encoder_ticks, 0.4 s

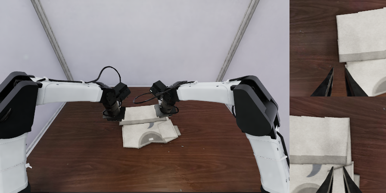R joints 42 127 99 -46 12 29, 389 -95 54, 36 3 -93, 19 -98 4, 21. L joints -39 117 85 -46 -10 -36, 354 153 57, 28 0 -96, -3 -100 -1, 26. Camera -79 6 575, 77 0 -63, 0 -100 0
2531,3488,3179,1530,2187,2383,21,1604,3376,3015,1530,1935,1639,26

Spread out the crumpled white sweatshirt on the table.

2525,3461,3163,1544,2208,2432,21,1592,3375,3032,1540,1889,1581,26
